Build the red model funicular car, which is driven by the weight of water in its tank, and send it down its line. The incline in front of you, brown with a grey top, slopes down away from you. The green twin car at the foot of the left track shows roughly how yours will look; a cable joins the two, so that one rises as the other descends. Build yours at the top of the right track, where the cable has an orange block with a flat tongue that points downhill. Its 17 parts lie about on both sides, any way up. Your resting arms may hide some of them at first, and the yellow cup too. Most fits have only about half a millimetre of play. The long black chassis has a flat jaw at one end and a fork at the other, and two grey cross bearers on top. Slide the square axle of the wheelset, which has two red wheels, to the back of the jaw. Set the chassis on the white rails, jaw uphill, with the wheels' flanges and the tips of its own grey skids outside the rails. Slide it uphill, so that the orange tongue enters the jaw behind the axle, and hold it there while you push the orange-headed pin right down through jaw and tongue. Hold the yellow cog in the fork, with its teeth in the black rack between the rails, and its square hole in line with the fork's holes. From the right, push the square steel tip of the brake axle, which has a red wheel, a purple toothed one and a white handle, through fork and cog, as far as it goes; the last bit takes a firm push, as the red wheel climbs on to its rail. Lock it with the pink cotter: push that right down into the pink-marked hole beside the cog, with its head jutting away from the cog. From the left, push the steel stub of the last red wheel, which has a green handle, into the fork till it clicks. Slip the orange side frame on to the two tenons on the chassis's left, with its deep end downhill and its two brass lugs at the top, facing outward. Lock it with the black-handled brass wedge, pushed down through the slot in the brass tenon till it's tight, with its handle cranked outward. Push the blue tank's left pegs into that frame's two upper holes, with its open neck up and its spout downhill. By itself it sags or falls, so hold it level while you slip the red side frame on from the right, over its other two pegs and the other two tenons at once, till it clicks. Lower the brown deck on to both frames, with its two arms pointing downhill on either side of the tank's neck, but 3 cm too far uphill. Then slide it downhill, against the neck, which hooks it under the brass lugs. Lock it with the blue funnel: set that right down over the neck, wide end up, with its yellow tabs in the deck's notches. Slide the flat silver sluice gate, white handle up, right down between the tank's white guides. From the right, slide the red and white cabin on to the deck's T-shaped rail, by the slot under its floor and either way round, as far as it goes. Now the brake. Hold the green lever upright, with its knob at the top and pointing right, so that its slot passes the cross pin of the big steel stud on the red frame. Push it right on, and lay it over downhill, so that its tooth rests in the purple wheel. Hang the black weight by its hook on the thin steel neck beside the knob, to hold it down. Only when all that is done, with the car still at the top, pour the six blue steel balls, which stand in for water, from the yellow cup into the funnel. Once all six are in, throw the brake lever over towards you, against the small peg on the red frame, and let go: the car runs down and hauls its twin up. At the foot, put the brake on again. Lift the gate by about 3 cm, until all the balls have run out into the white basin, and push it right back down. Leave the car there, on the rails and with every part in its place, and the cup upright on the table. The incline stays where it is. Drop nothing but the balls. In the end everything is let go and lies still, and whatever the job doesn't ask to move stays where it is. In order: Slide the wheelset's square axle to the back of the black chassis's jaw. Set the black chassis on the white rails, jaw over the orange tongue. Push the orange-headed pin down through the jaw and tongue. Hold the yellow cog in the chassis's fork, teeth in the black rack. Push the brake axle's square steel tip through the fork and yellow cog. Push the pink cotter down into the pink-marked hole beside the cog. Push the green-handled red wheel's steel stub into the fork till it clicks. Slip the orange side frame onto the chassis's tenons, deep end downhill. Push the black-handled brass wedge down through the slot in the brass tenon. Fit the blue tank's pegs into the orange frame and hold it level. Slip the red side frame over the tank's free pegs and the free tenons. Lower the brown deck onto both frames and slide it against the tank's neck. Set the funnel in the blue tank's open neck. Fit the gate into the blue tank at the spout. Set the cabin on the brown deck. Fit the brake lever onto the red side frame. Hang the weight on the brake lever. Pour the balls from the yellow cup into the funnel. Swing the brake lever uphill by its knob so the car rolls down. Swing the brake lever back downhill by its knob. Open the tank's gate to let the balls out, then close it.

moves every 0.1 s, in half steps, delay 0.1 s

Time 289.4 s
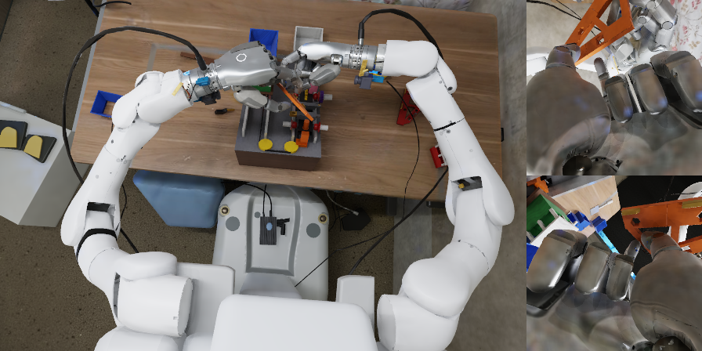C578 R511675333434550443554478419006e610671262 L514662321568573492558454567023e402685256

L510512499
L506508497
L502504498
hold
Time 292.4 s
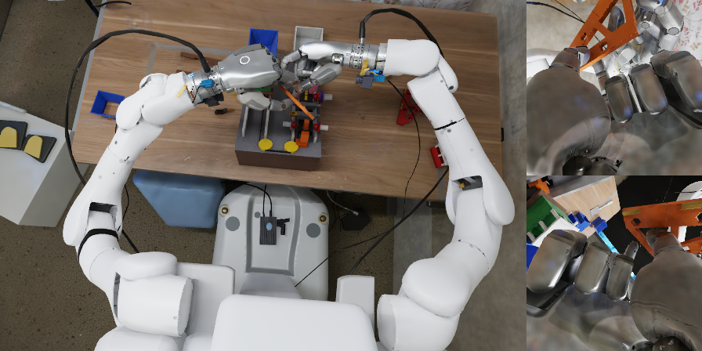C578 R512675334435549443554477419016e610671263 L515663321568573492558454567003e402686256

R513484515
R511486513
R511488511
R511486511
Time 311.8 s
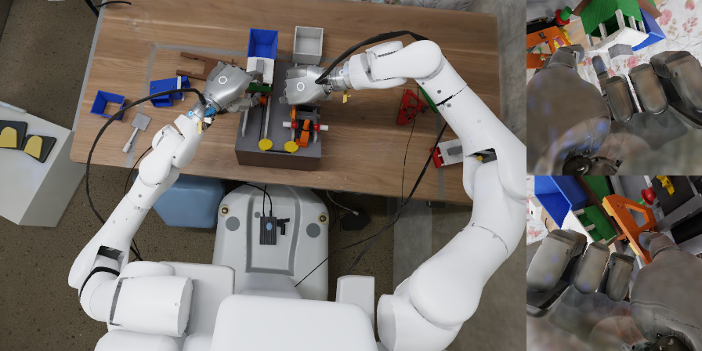C578 R521710343499591542598509483002e610652273 L496702346542584535515456589014e403695230

hold
R504498500
R506498499
R510498499
R510498499
R512500501
R512504503
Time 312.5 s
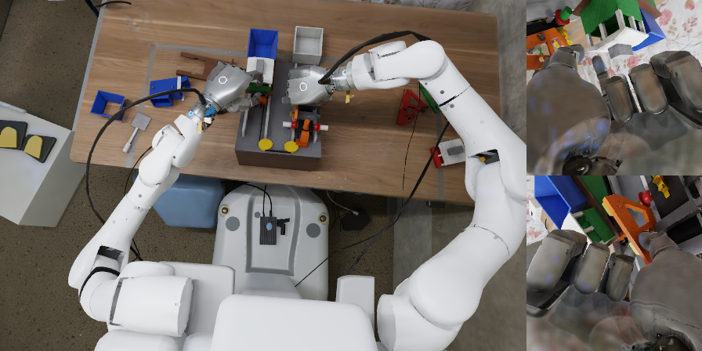C578 R522710342499591542598509484002e610651272 L496702346542584535515456589014e403695230

R511504505502502498500
R510504503
R510504503
R510504503
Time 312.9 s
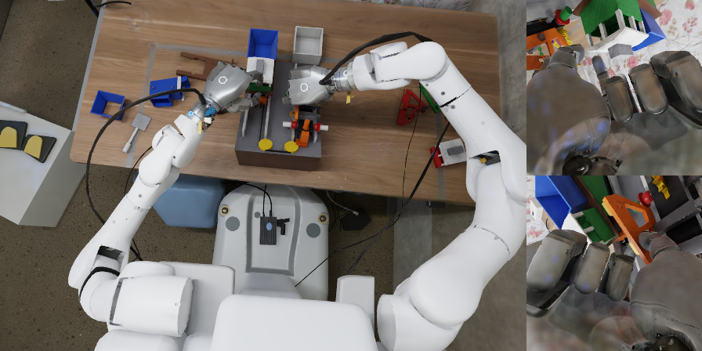C578 R523710342499590543598509484002e611651272 L496702346542584535515456589014e403695230

R509504505
R509504505
R508504503e504490500
R508504503e504490500
R510504503
R508504503
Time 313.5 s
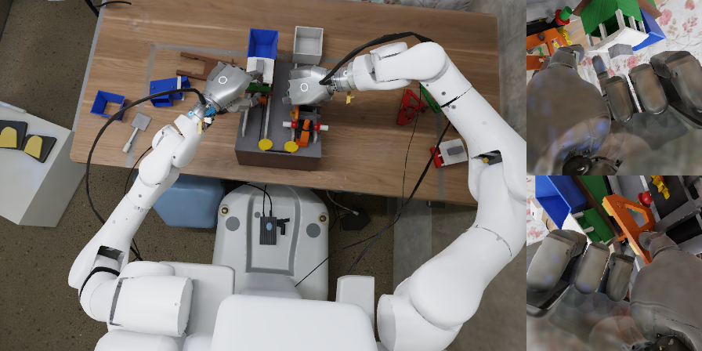C578 R523710342499590543598509483002e611651272 L496702346542584535515456589014e403695230

R508504503
R508504503
R508504503
R508504503
R508504503
R508502503
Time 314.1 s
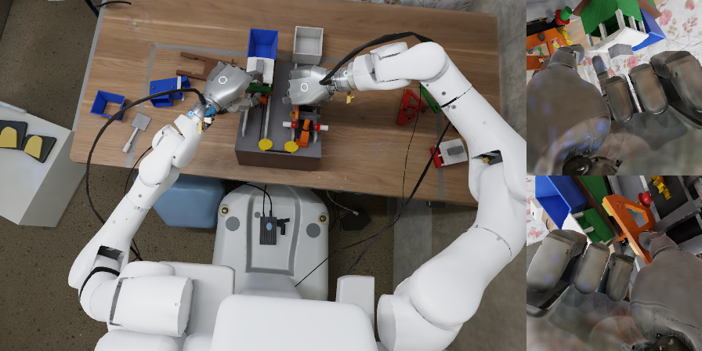C578 R523710342499590543598509483002e611650272 L496702346542584535515456589014e403695230

R506502503
R504502502
hold
R502500500
R500500500
hold
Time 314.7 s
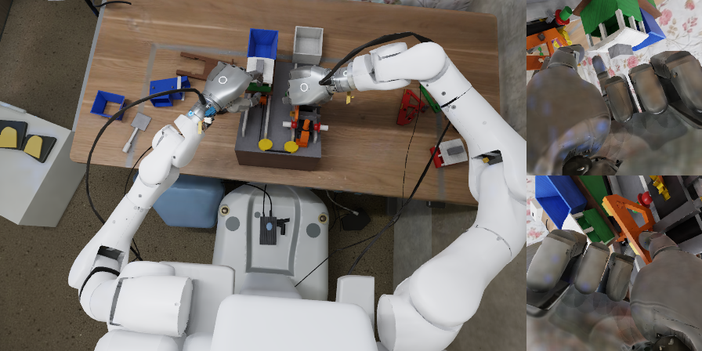C578 R523710342500590543598508483002e611650272 L496702346542584535515456589014e403695230

hold
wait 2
R500500500500500500514
R500500500500500500513
R500500500500500500508
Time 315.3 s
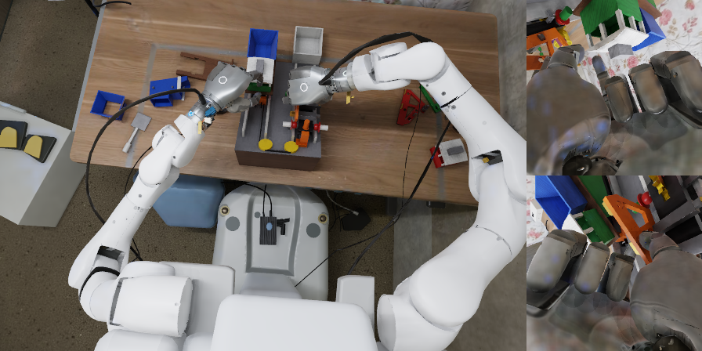C578 R524710343501590543598507483010e611650272 L496702346542584535515456589014e403695230

R494498497
R494498497
R494498499
R494498499
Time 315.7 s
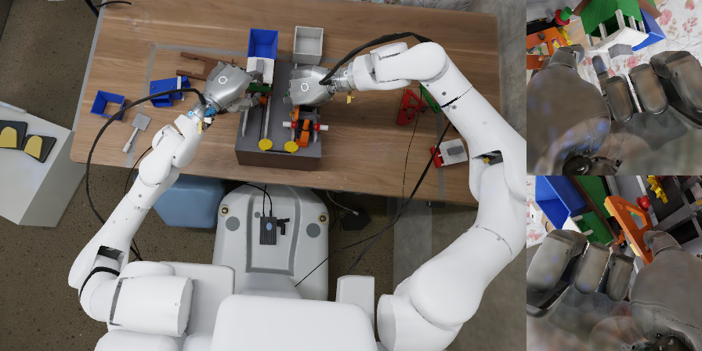C578 R524710343501590543598507483010e611650272 L496702346542584535515456589014e403695230

R494498497
R494498497
R494498497
R494498497
R494498497
R494498497
R494498497
R496498498
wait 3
R497488494 L472490505492494497506
R499474488 L445478509481490492506
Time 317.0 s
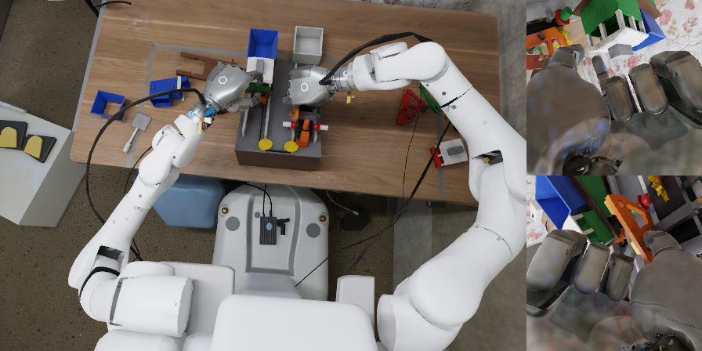C578 R523710342500590543598508483010e612650272 L496701346542584534514457589015e403694230

R503474490 L443474511483490494500
R505472491 L439496512485488493505
R503470488 L435516510481486492505
R501472492 L442524507481486494500
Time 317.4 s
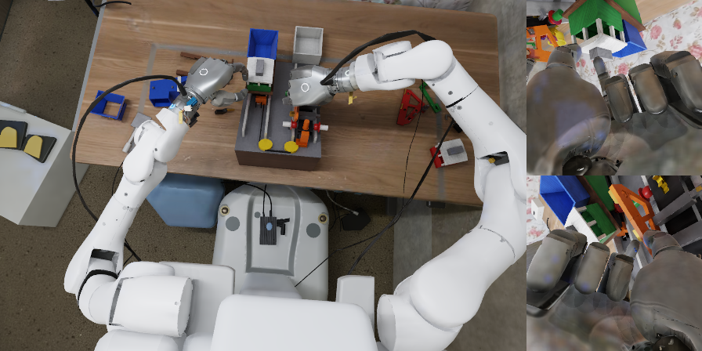C578 R523705339500591542598508483010e613648271 L485699348546585526505468595021e401693229

R502484498 L452538506485488495505
R504496502 L458552506487488495505
R504500502 L456566506485488495500
R502498502 L462568504487490495500
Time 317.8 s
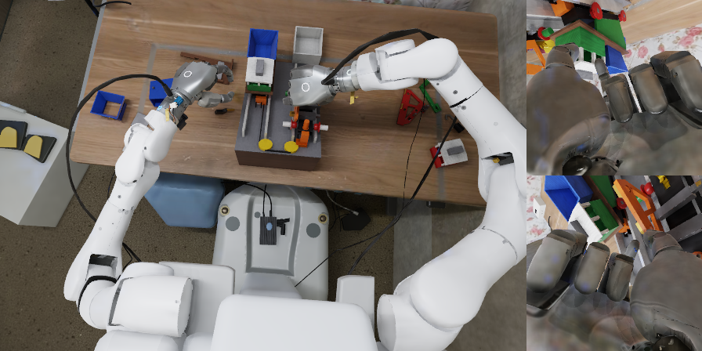C578 R523702338500590543598508483010e613647270 L476707350546586522496477597026e401694225

R502498502 L464570503489490495500
L468572501489490495500
L472574499489492495505
R502500502 L476576498490492497505
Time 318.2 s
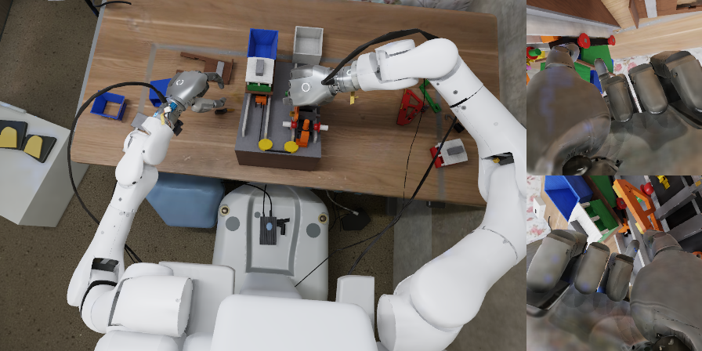C578 R523702338500590543598508483011e614647270 L469719352548586520488484598027e403695222

L476576500490492497500
L478576500492494497500
L478574500492494499500
L478568500494492499500
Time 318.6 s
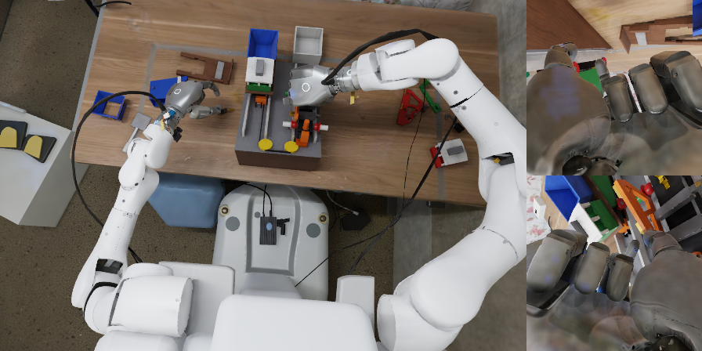C578 R523702338500590543598508483011e614647270 L464733352549586517483490598030e405696221

Re504490500 L488542501496496498500
Re504488500 L492536499496498498500
L492532501498498498500
L490534501498496498500
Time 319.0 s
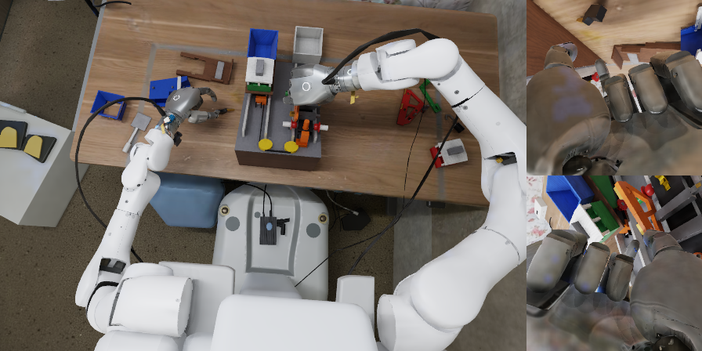C578 R523702339500590543598508483011e614645270 L461742353549586517479493598030e406697221

L494528501
L496522500498498500500
L496516500
L496514500498498498500
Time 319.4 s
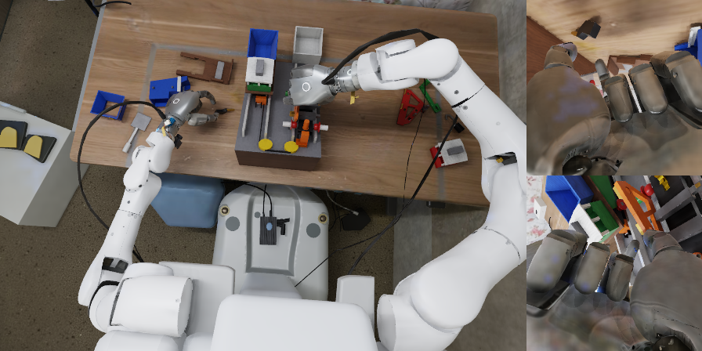C578 R523702339500590543598508483011e614645270 L459748353549586517477494597030e407698221

L496514500
L498514500
L498514500
L500508500
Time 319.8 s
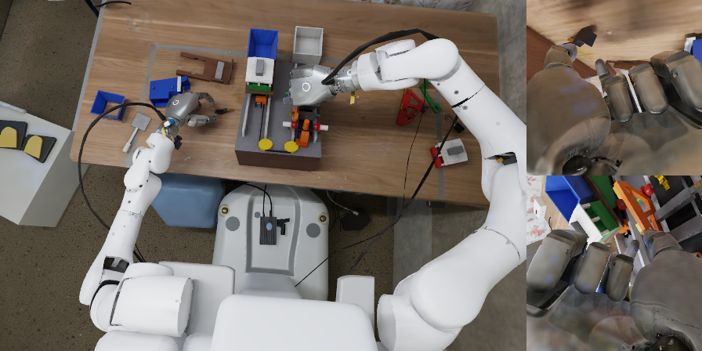C578 R523702339500590543598508483011e614645270 L458750353549586516476495597030e407698222

hold
hold
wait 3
L506512503498492500500
L513520505498488502500
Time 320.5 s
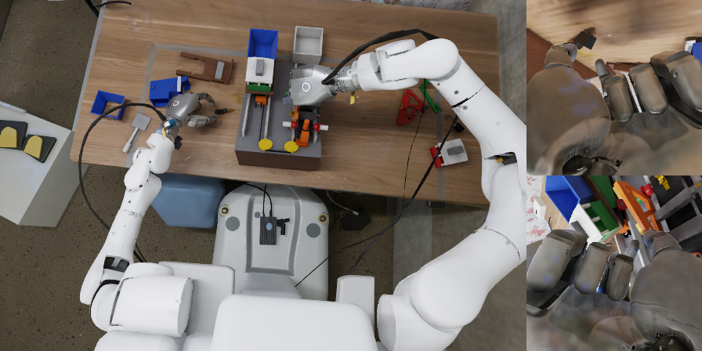C578 R523702339500590543598508483011e614645270 L458752353549586517476495597030e408699222

L518520502500490500500
L516514502502492500500
L511514505500492500500
L510514503500494500500
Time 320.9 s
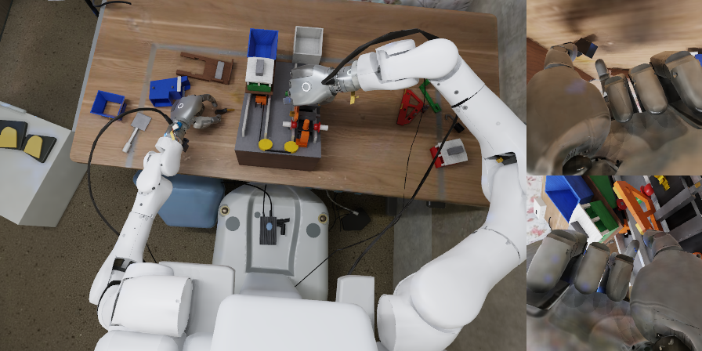C578 R523702339500590543598508483011e614645270 L460755354547586520469495595030e412701221

L510510503500494500500
L506510501
L506510501
L505508506
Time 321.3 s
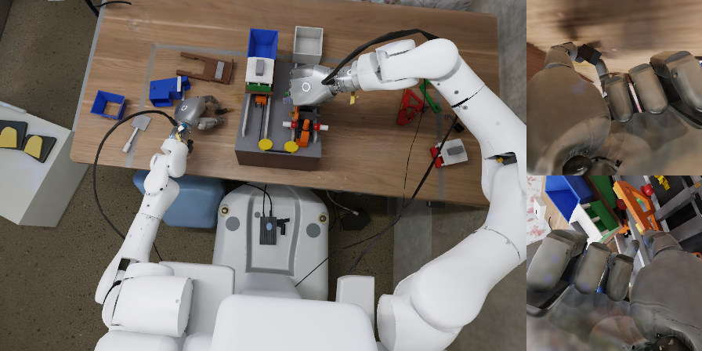C578 R523702339500590543598508483011e614645270 L462758354546586521466495594030e414703221

L502508504
hold
hold
hold
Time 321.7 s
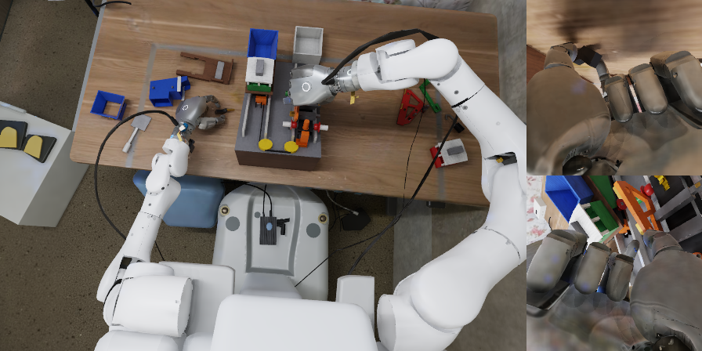C578 R523702339500590543598508483011e614645270 L462759355546586521466495594030e415703221

L500500500500500500468
L500500500500500500468
L500500500500500500493
L500500500500500500495
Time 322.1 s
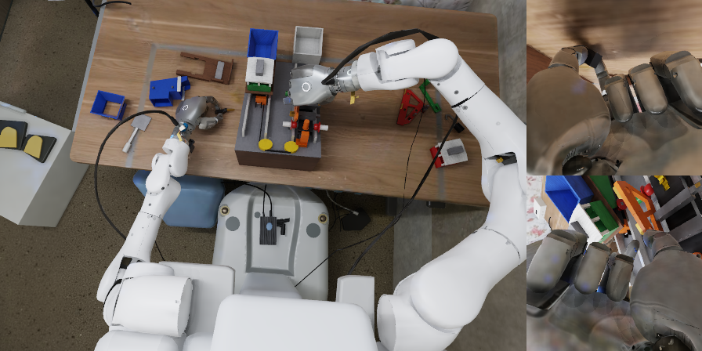C578 R523702339500590543598508483011e614645270 L462759355546586521466495594008e415703221

L500500500500500500495
L500500500500500500495
L500484500
L500470500
L498460500
L496460498
L496476498
